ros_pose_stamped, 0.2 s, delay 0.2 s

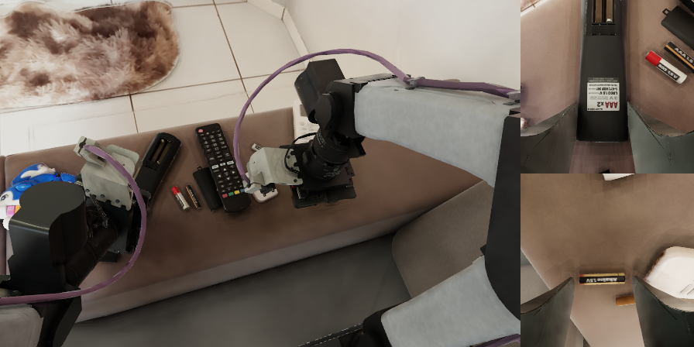R 268 -267 19, 1 -1 -100, 100 -8 1, 56. L 309 56 19, 70 -49 -51, -57 -82 0, 46. Camera 68 5 578, 39 -26 -88, -30 -94 15
right_pose: {position: {x: 0.2678, y: -0.2669, z: 0.0187}, orientation: {x: 0.734, y: 0.679, z: 0.000, w: 0.006}}
right_gripper: {position: 0.0558}
left_pose: {position: {x: 0.3093, y: 0.0560, z: 0.0187}, orientation: {x: 0.829, y: -0.261, z: 0.472, w: 0.150}}
left_gripper: {position: 0.0456}

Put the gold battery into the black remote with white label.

right_pose: {position: {x: 0.2673, y: -0.2643, z: 0.0176}, orientation: {x: 0.733, y: 0.681, z: -0.003, w: 0.002}}
right_gripper: {position: 0.0556}
left_pose: {position: {x: 0.3075, y: 0.0566, z: 0.0149}, orientation: {x: 0.834, y: -0.261, z: 0.463, w: 0.150}}
left_gripper: {position: 0.0297}
